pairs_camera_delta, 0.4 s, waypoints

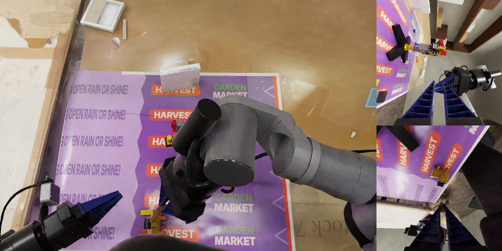R -51 170 641, -35 52 78, 40 83 -38, 12. L -152 148 648, 81 -54 23, -8 -49 -87, 19. Camera 862, 0 -34 -94

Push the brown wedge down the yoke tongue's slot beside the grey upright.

R: position x=-29 y=-37 z=+2 rotation rx=+0.2 ry=+8.1 rz=+14.1 grip=-12 | L: position x=-28 y=-3 z=+5 rotation rx=+2.4 ry=+0.8 rz=-3.7 grip=-1
